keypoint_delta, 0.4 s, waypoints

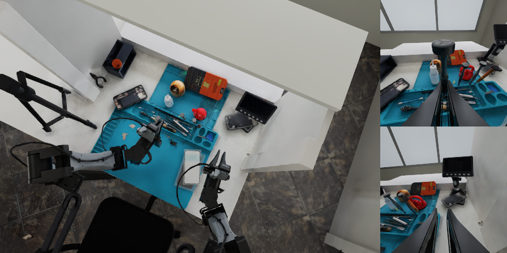R 124 954 80, 31 10 94, 94 8 -32, 19. L -114 964 212, 52 17 84, 85 -2 -52, 10. Camera 1098, 0 98 20, 100 0 0

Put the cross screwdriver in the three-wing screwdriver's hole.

R504525491496523498489517503 L562512488479502513494501501
